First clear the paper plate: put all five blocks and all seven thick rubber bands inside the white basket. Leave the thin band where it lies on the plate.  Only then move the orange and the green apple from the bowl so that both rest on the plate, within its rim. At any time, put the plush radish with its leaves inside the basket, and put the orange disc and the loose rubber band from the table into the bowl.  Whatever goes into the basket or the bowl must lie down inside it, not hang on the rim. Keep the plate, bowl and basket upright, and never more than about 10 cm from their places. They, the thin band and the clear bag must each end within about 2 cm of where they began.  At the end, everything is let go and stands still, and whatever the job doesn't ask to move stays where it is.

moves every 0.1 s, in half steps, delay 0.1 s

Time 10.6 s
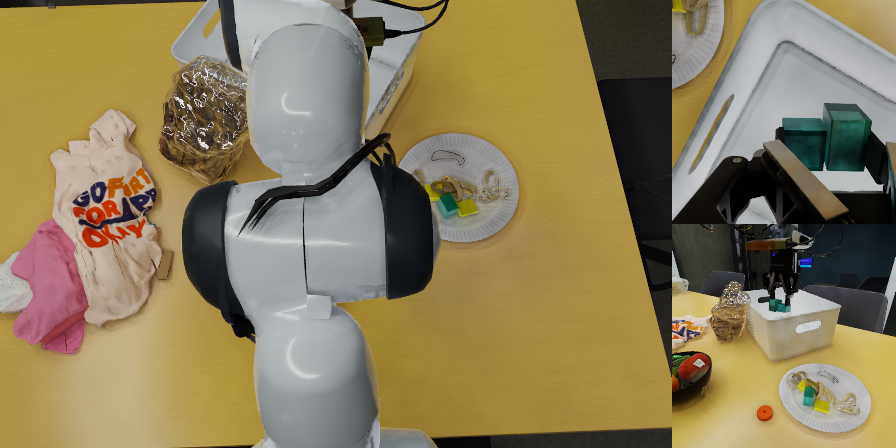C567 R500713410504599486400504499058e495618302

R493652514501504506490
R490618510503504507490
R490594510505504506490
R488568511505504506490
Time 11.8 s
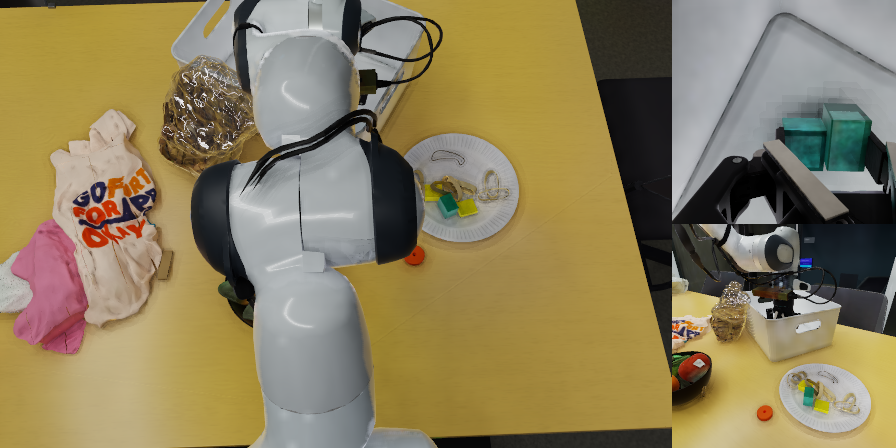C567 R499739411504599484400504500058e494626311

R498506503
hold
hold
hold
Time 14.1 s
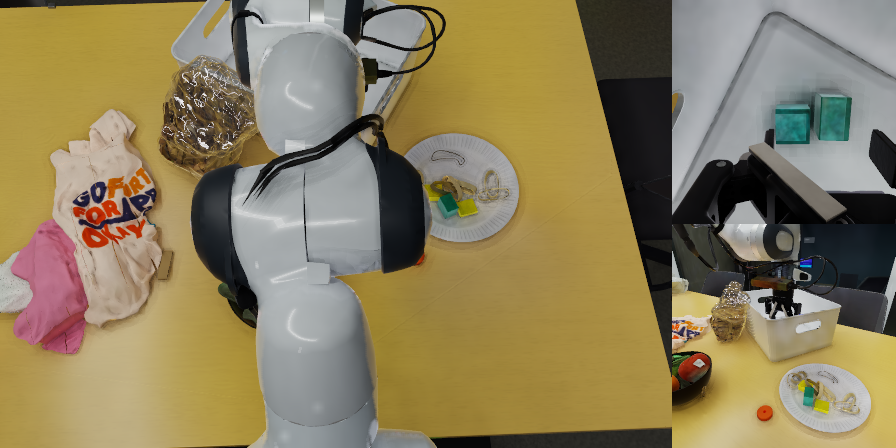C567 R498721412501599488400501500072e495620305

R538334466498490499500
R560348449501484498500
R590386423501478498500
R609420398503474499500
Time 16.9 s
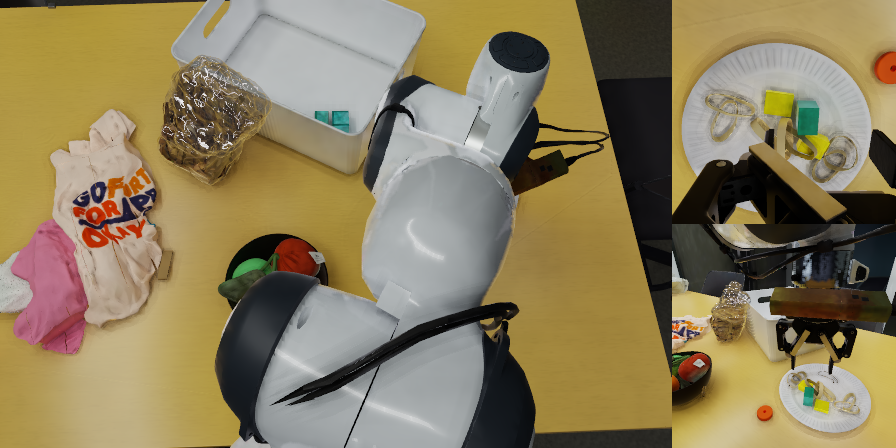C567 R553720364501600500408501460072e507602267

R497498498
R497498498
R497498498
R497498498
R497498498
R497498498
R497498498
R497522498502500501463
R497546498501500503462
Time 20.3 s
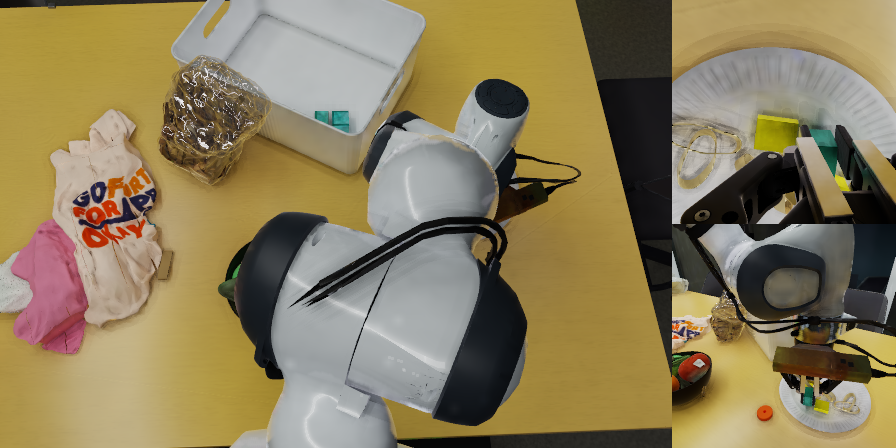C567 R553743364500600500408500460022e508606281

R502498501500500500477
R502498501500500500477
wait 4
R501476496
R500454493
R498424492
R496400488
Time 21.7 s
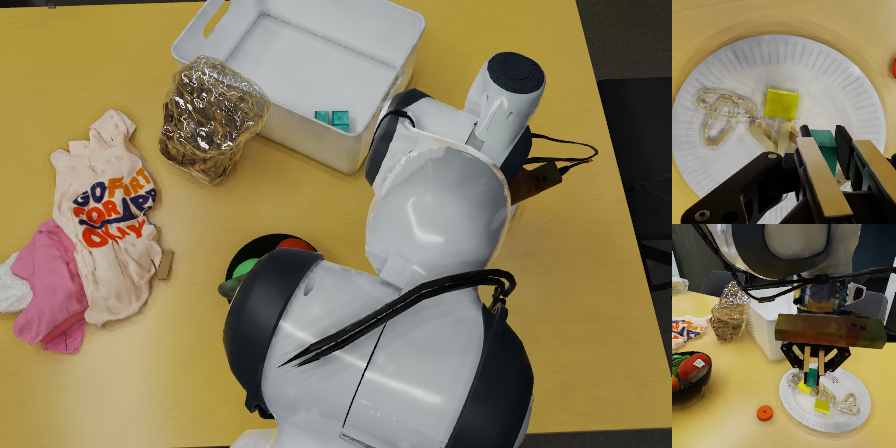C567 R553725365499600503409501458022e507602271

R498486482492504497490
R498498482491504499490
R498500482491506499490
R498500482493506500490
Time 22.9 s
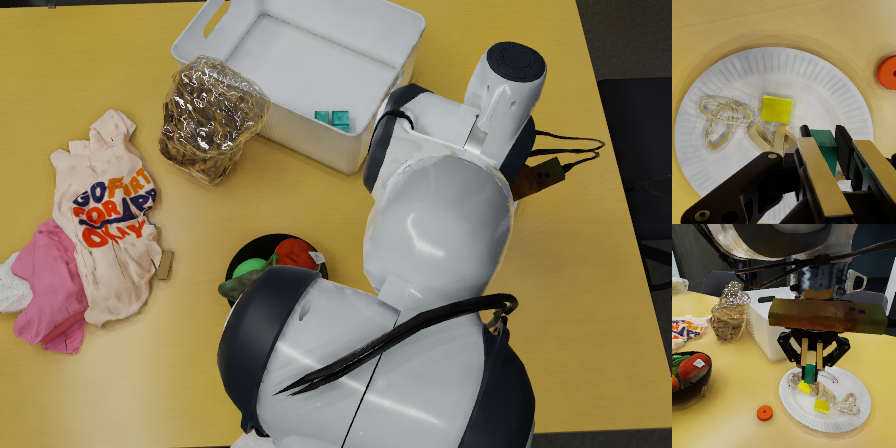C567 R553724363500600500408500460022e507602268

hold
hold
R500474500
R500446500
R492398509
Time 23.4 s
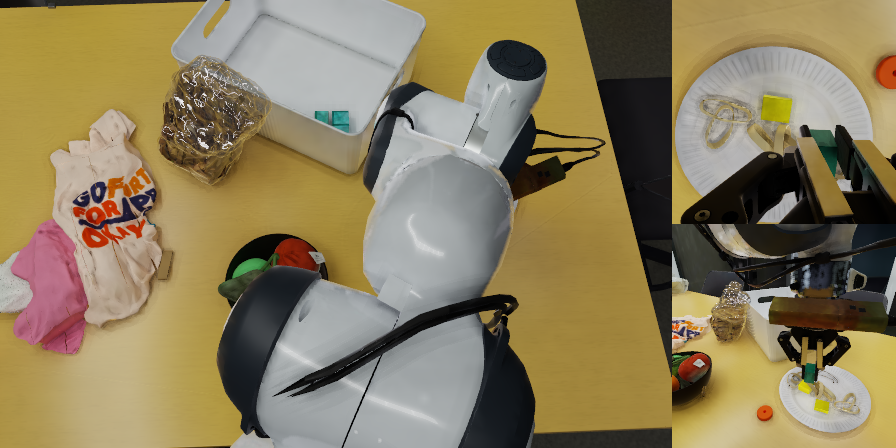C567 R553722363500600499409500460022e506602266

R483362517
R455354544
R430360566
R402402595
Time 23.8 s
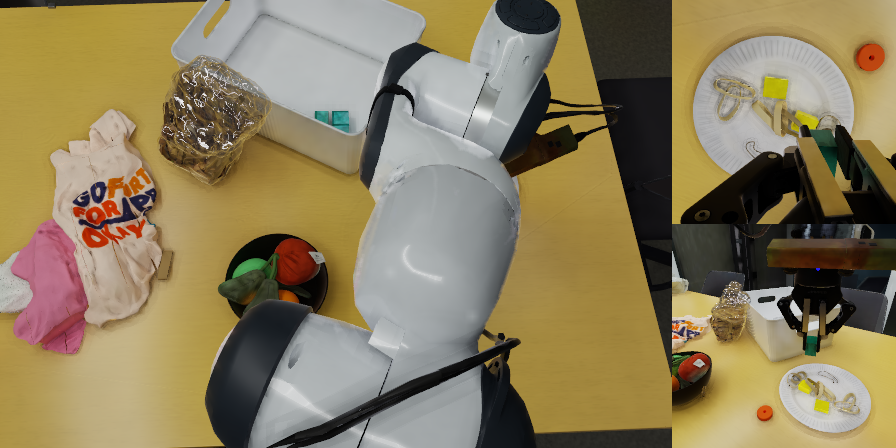C567 R548701367500600500408500460022e505601262

R386442616
R377480631
R375506642
R377518649498498503490
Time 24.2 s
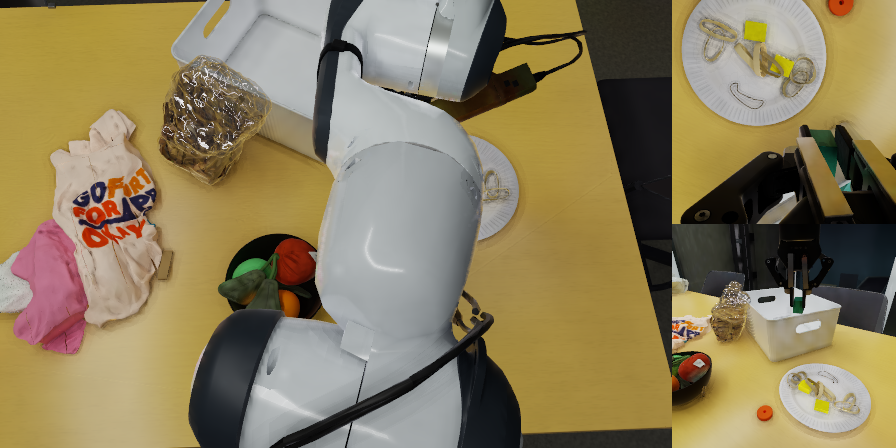C567 R530691382502600502409502459022e503601266

R378522651497496505490
R377522653497490505490
R377520653497484505490
R378538651497480505490
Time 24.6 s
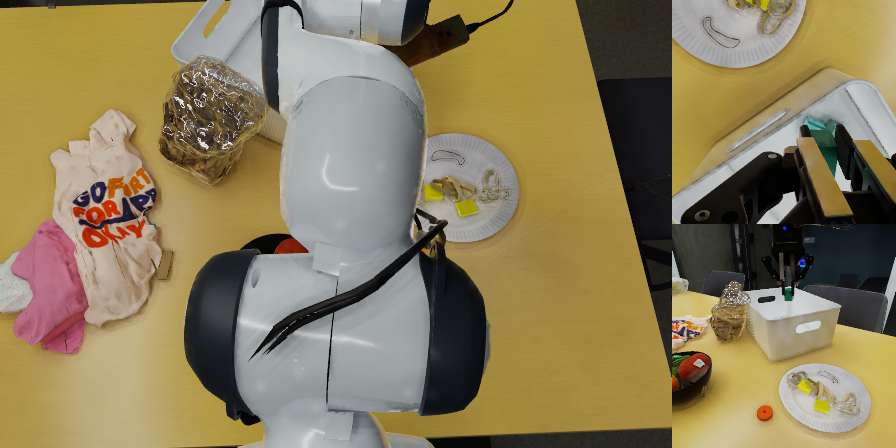C567 R512691401502600501411502455022e499606282

R379556650497476505490
R397600631497474505490
R414638613497472505490
R445670583497472505490
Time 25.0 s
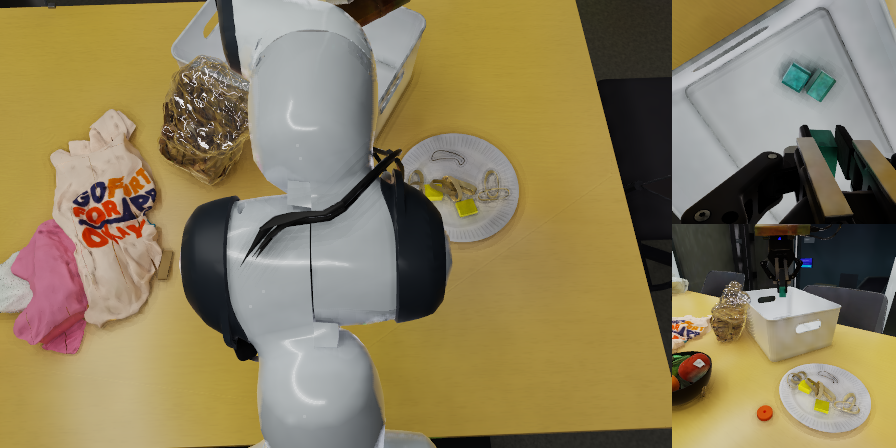C567 R495700417503600500417502445022e496614297

R470686564501470506490
R487676547503474507490
R494656533504476508490
R497626522504482508490
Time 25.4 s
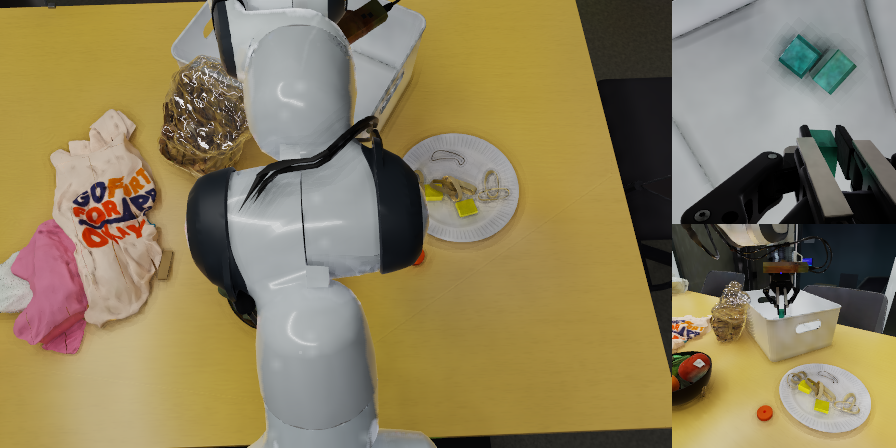C567 R492727423503600498424501435022e494624309

R494600515504486508490
R495576511504490508490
R495562511506490509490
R496544509506492509490
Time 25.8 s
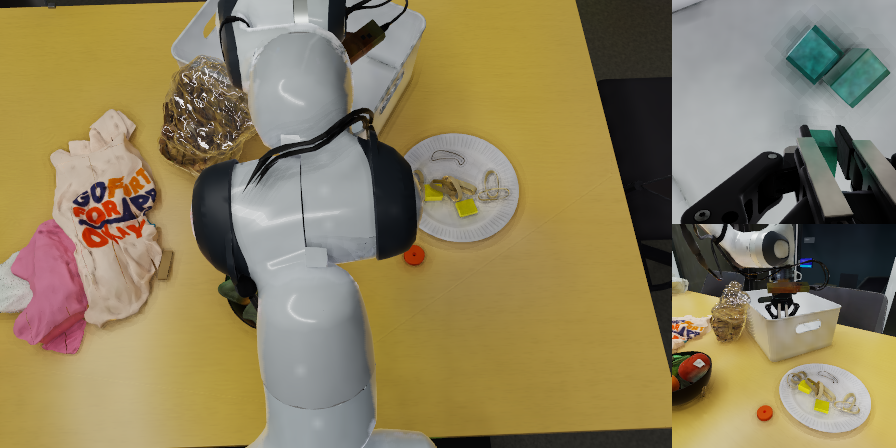C567 R492736424503600498426501432022e494628313

R496534509506494509490
R497524508504496508490
R494522508504496508490
R494522508504496508490
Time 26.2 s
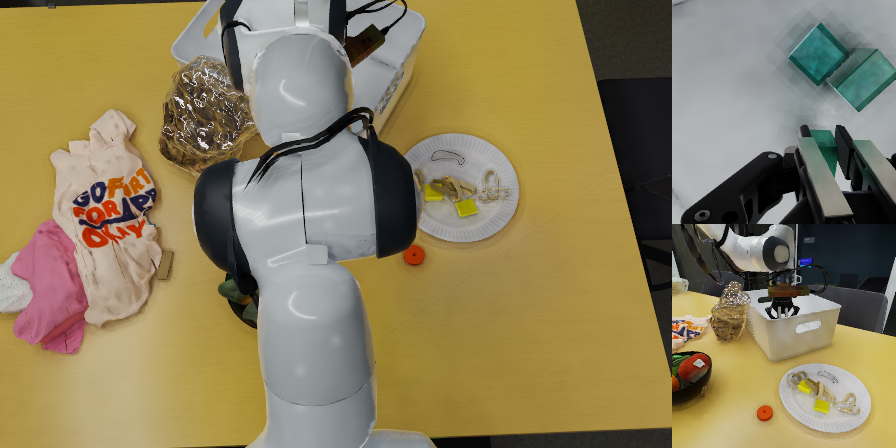C567 R492737424503600498427501432022e494628313

R494522508504496508490
R497520505504496508490
R498516503504498505490
R499508502
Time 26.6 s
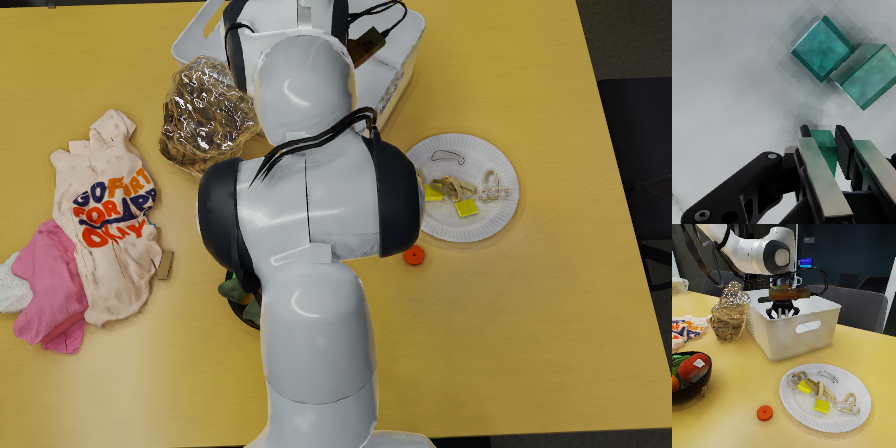C567 R492740425501600500428500431022e495629314

hold
R496498499
R498496499
hold
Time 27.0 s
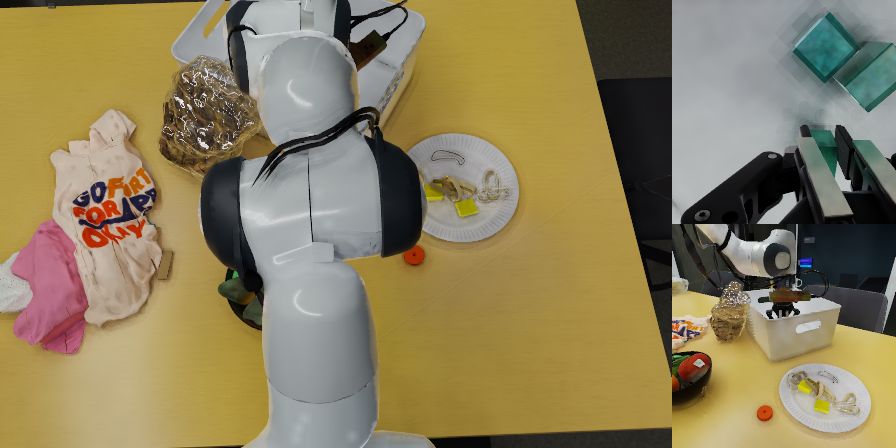C567 R491740425500600500428500430022e495629314

hold
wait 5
R501496498498500499514
R501498498498500499514
R501498498498500499514
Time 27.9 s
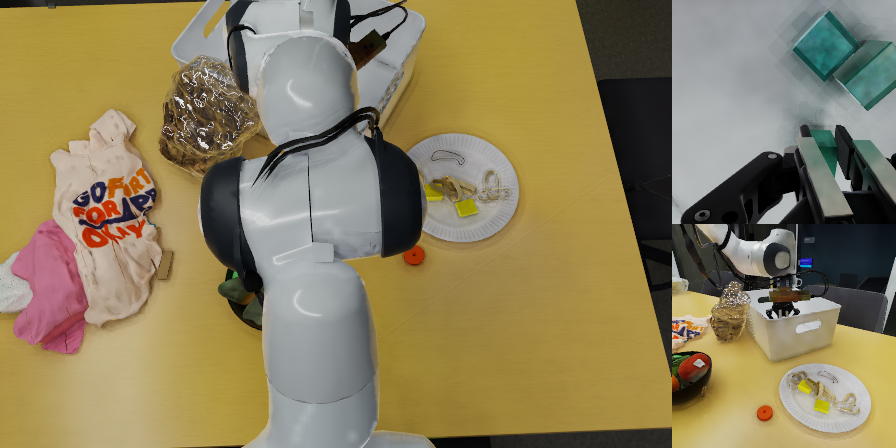C567 R491740425500600501428500431033e495629314

R501500498498500499507
hold
hold
hold
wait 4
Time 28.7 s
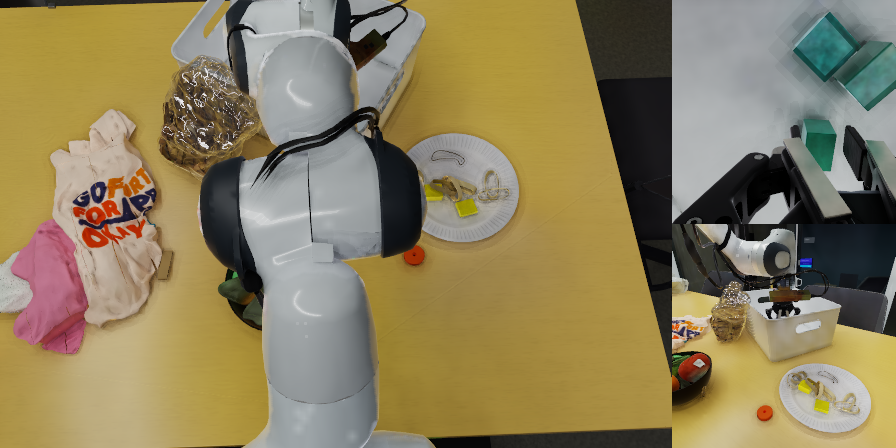C567 R492740425500600500428500430037e495628314

R500470500
R500442500499498502500
R502392501499494502500
R502354501498492503500
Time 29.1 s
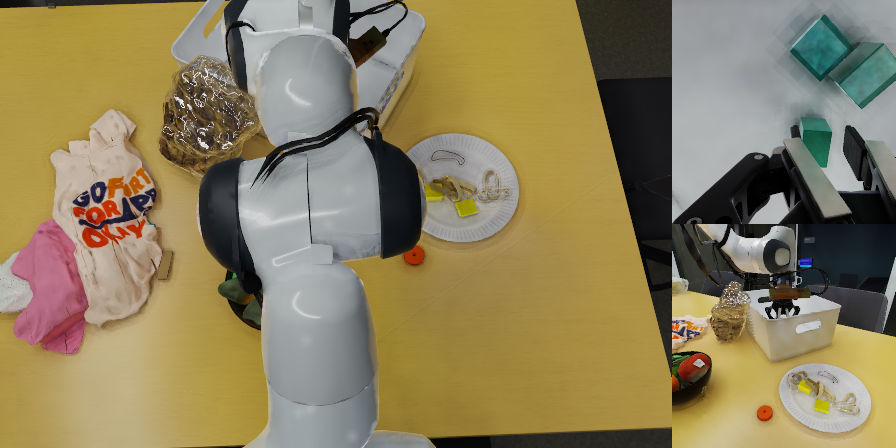C567 R491735424500600499429499430037e495627312

R513328495498488503500
R525318488498488503500
R559338468497486505500
R590362451497484505500
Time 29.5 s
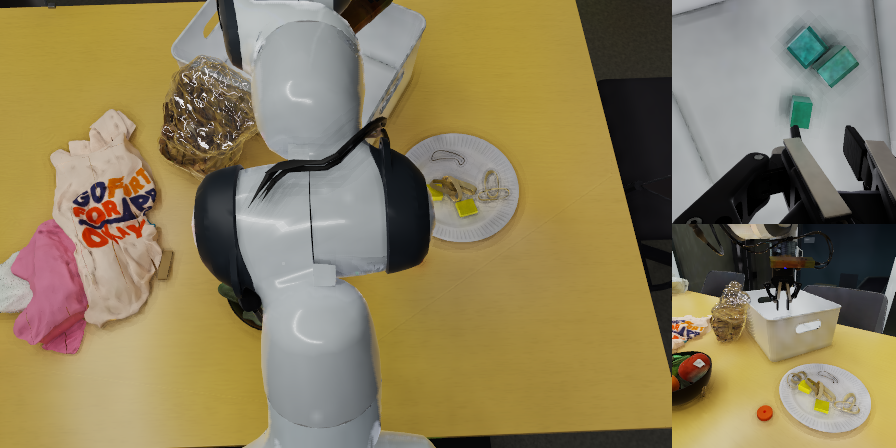C567 R494708423499600498432498426037e497620306

R624412430495482507500
R642450418495482507500
R648484406494482508500
R647502397494482508500
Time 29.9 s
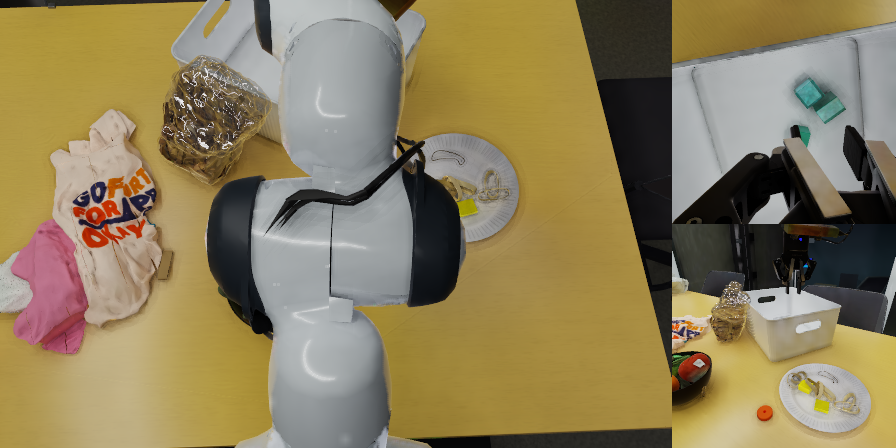C567 R518695411498600494440494420037e502614297

R643510392494482508500
R640512393496482509500
R637520393497482508500
R638528396497482508500
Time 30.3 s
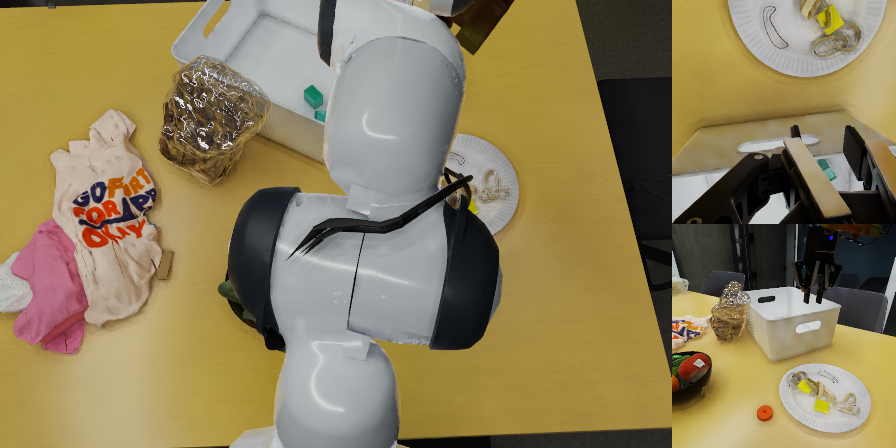C567 R539697398497599490446490416037e507610291

R632550401498482506500
R626570410500484507500
R603596432502486504500
R582614452503488502500
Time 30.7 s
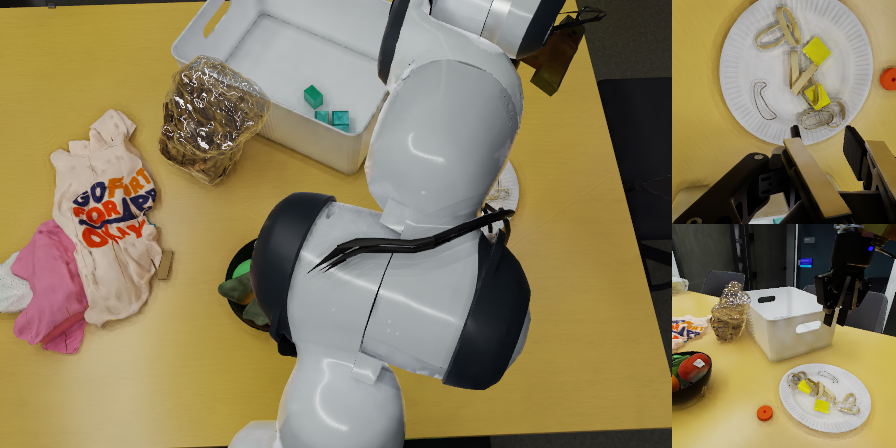C567 R559704382494599486453484413037e511609287

R548614477504490501500
R527610497504492501500
R512576511507494500500
R509546516507496500500
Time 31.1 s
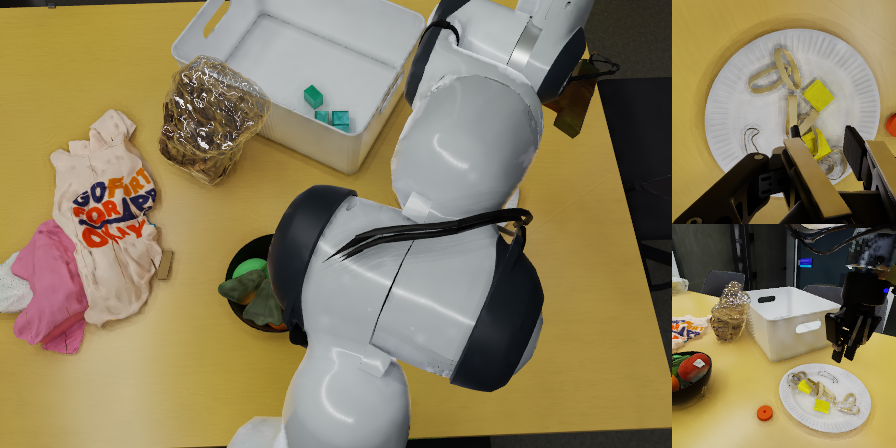C567 R564719377494598484456483412037e514610289

R507522517507498500500
R506508519508498498500
R506506519508500498500
R506506519508500498500
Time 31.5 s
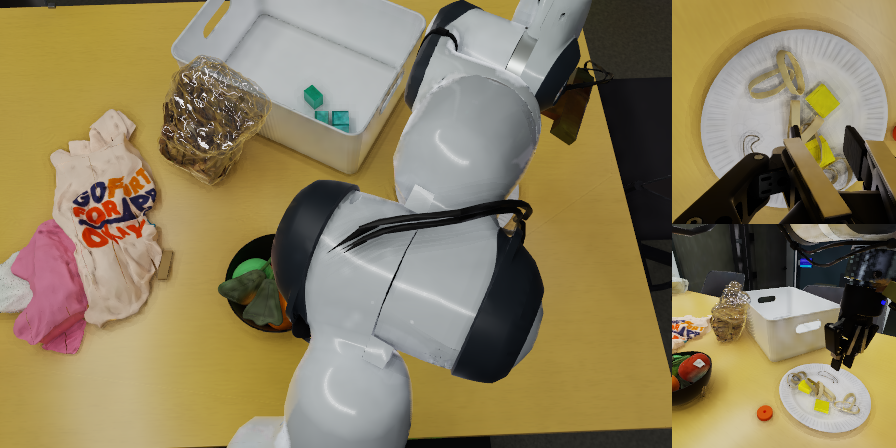C567 R565720377494599484457483411037e514611290

R504508512507500500500
R503508507
R501508503
R500504500
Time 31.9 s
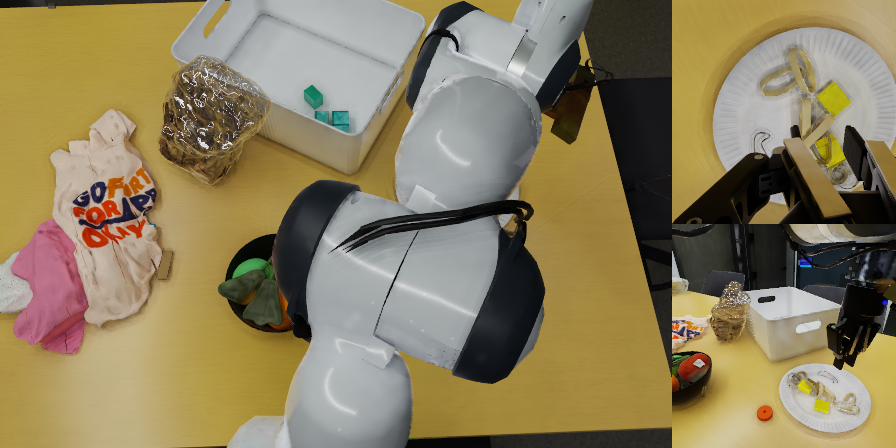C567 R565721379494599488457486411037e514611290

hold
hold
hold
R498524496500498500483
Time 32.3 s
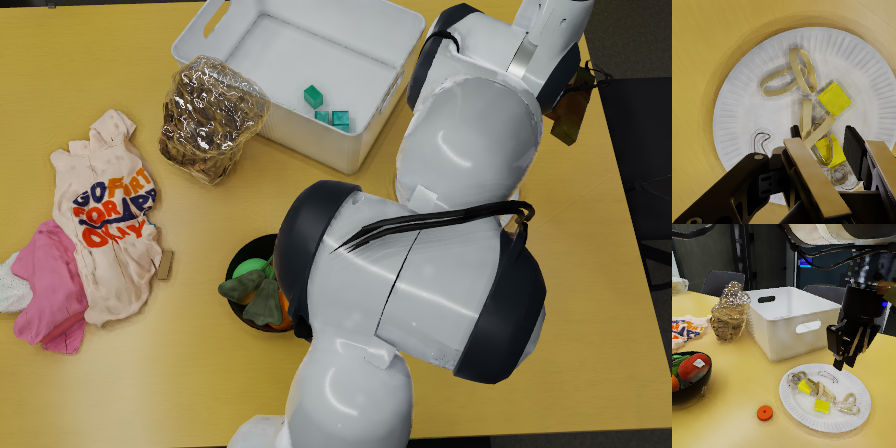C567 R565721379494599488457486411037e514611290

R496548492500498500483
R495576489499496502486
R494594488
R497590491
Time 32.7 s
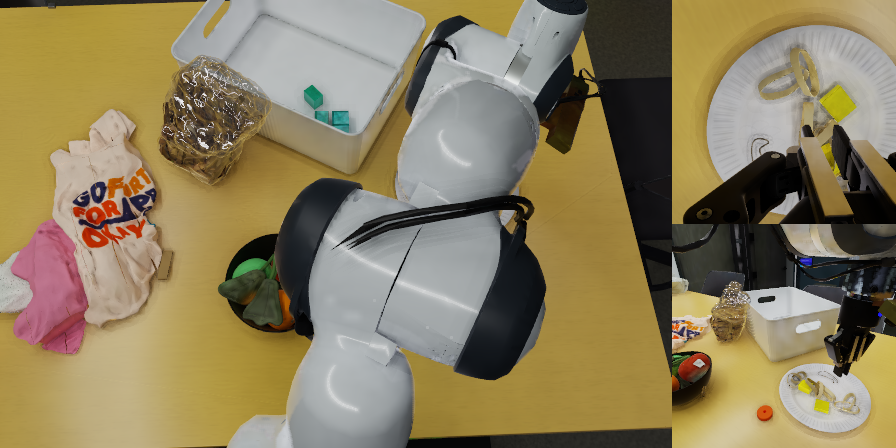C567 R564729378494599488458486410019e515612292

R497578493
R499558497
R499542497
R500528500
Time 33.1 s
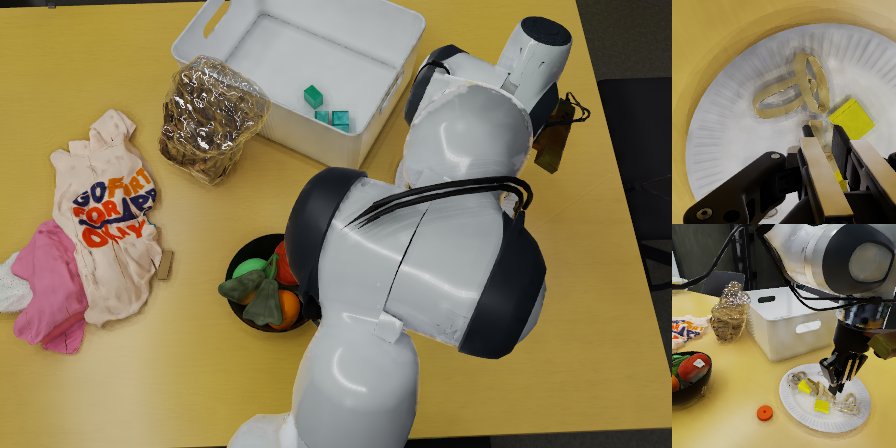C567 R564741377494599487458486410019e516615295

R500522500
R500512500
R500506500
hold
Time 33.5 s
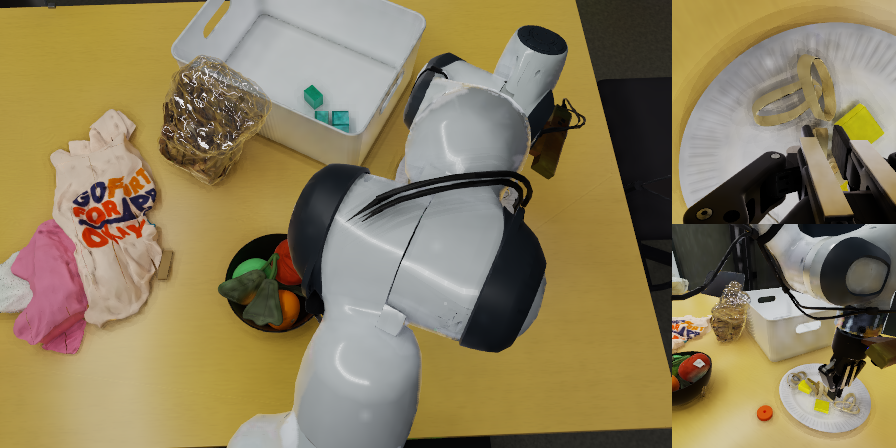C567 R564743376494599487458486410019e517615296

hold
hold
R500500500500500500480
R500500500500500500480
R500500500500500500484
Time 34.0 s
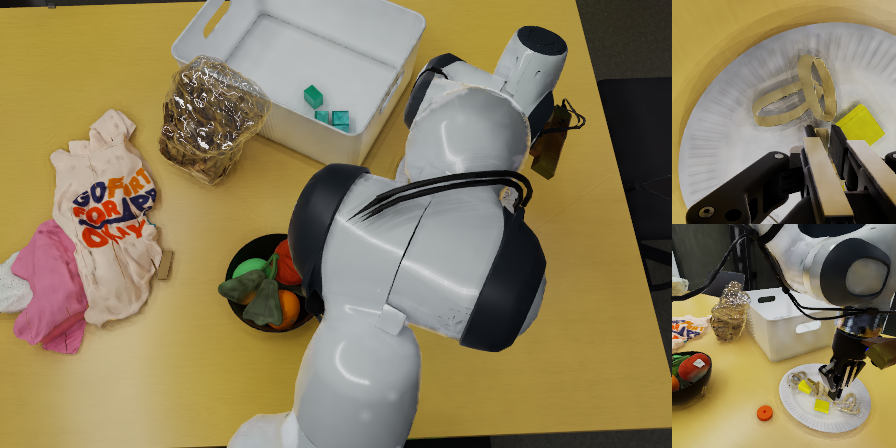C567 R564743376494599487458486410009e517615296

R500500500500500500491
R500500500500500500491
R500500500500500500491
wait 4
R503478502
R507458505
R507426505
R504398501
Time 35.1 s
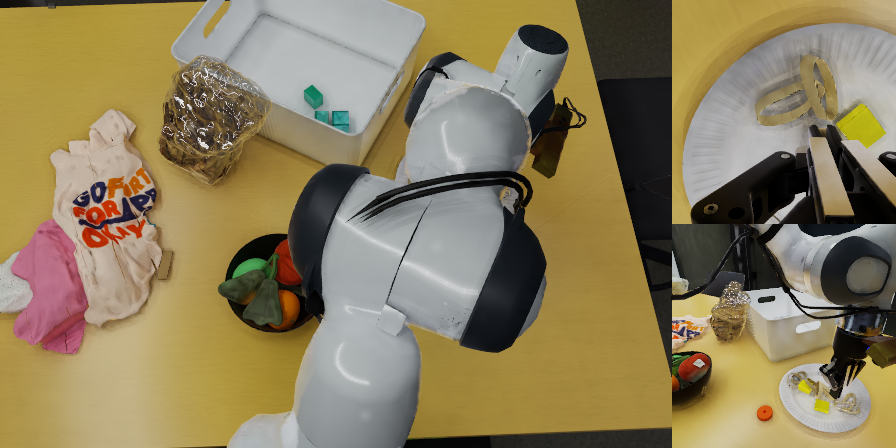C567 R565741378494599489458487410009e516615295

R500390493
R498394489
R499424484494498498491
R501454484494498498491
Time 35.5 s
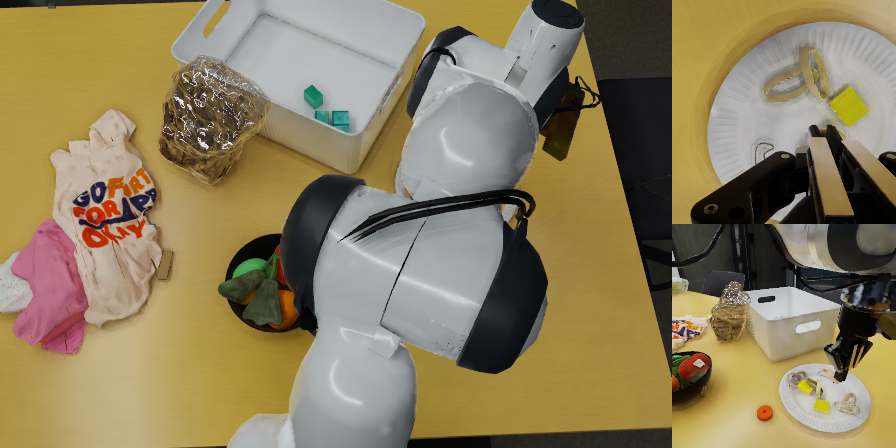C567 R564727379493599491459489410009e515612291

R503478482491500499491
R503488482491500499491
R503490482491500499491
R503490485491500499491
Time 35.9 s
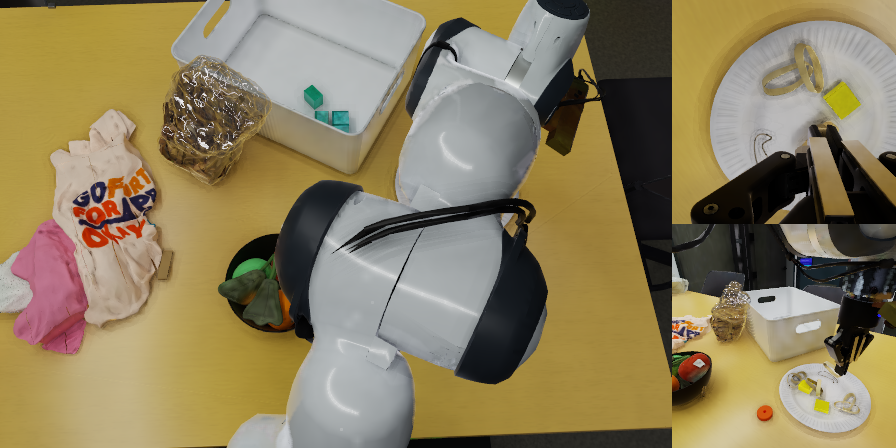C567 R564726378493599490459488410009e515611290

R504490488494500498491
R503490495
R501492498
R500494500
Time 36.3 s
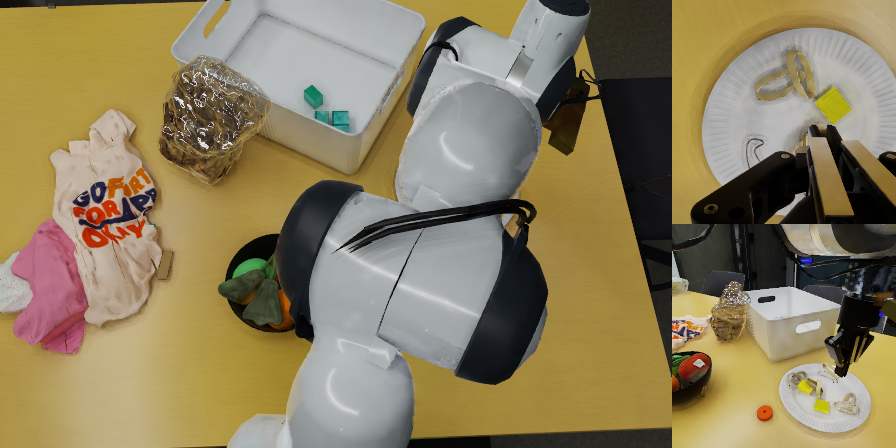C567 R565725377494599487460486410009e515611290

hold
hold
hold
hold
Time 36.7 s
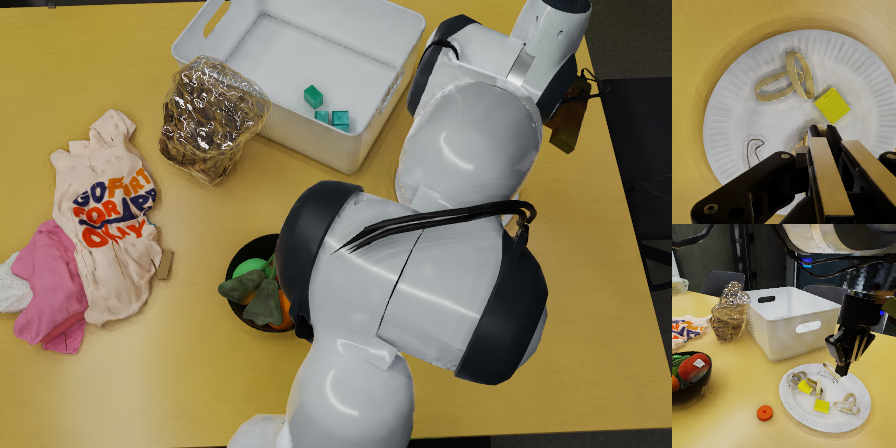C567 R565725377494599487459486410009e515611290

hold
hold
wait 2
R498472499500504500491
R498444499501508498491
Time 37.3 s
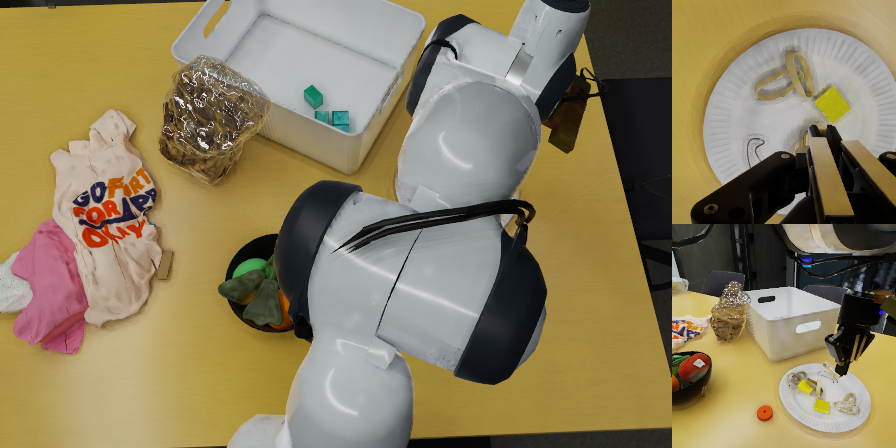C567 R565724377494599487458486410009e514610289

R489394509502516497491
R479358517505522496491
R446350543506530495491
R418360565509536494491
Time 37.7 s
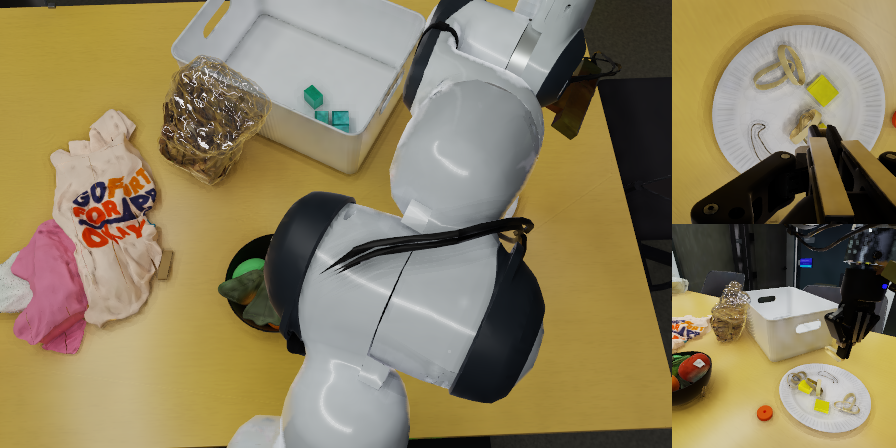C567 R561705380495599490447489416009e511608284

R390404589507540493491
R370446607507542493491
R360482617506544495491
R360504622506544495491
